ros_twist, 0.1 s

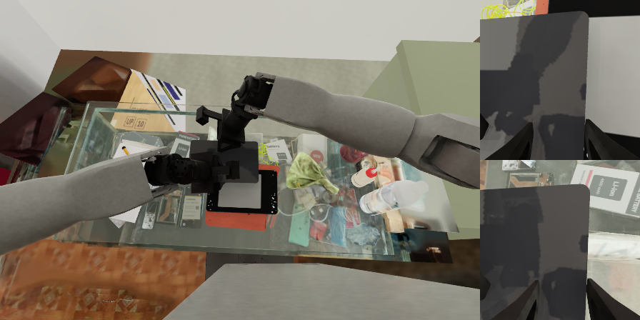R 460 114 55, -22 46 -86, 97 3 -23, 41. L 362 112 58, 21 -47 -86, -97 -3 -22, 44. Base. Head 0 69. Camera 161 59 702, 36 0 -93, -1 -100 0

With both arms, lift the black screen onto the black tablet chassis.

right_twist: {linear: {x: -0.074, y: -0.079, z: -0.028}, angular: {x: 0.02, y: 0.08, z: -0.08}}
right_gripper: {position: 0.040}
left_twist: {linear: {x: -0.075, y: -0.069, z: 0.000}, angular: {x: -0.04, y: 0.07, z: -0.10}}
left_gripper: {position: 0.044}
cmd_vel: {linear: {x: 0.000, y: 0.000}, angular: {z: 0.00}}
head: {pan: 0.00, tilt: 0.00}
